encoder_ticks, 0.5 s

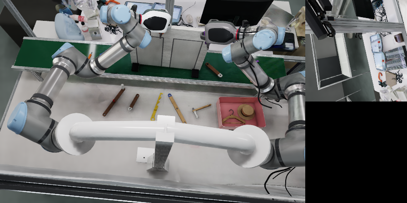R joints 90 -27 110 -221 -151 -139, 661 -243 651, 50 -2 -87, 4 100 0, 69, tips -32 89 207, -30 171 207, -24 122 123, -46 121 109, -64 115 91. L joints -76 -171 -88 43 143 159, 714 37 656, 52 -6 -85, -8 -100 2, 69, tips 38 88 203, 33 171 203, 26 121 119, 47 120 105, 66 113 87. Camera -203 24 1623, 40 3 -92, 8 -100 0
3072,1739,3303,-471,327,461,69,-32,89,207,-30,171,207,-24,122,123,-46,121,109,-64,115,91,1189,99,1046,2541,3671,3858,69,38,88,203,33,171,203,26,121,119,47,120,105,66,113,87

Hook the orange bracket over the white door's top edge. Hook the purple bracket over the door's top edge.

3072,1739,3303,-471,327,461,22,-32,89,207,-30,172,207,-24,122,123,-46,121,109,-64,115,91,1201,112,1026,2560,3653,3889,23,38,88,203,33,171,203,26,121,119,47,120,105,66,113,87
